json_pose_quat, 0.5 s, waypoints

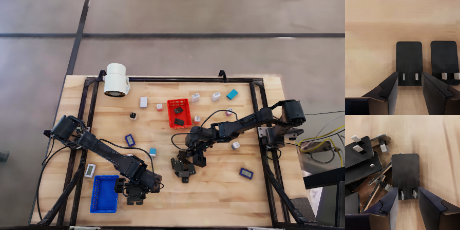R -47 -70 24, -21 57 -80, 96 -2 -27, 20. L -228 156 22, -41 1 -91, 0 100 1, 23. Camera -302 15 1041, 41 -1 -91, 0 -100 1
{"right": {"position": [-0.047, -0.070, 0.024], "rotation": [0.296, -0.704, -0.634, -0.119], "gripper": 0.020}, "left": {"position": [-0.228, 0.156, 0.022], "rotation": [0.208, 0.002, -0.978, -0.004], "gripper": 0.023}}

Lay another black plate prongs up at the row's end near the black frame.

{"right": {"rotation": [0.297, -0.704, -0.634, -0.120], "gripper": 0.007}, "left": {"position": [-0.227, 0.156, 0.033], "rotation": [0.207, 0.001, -0.978, -0.002], "gripper": 0.022}}
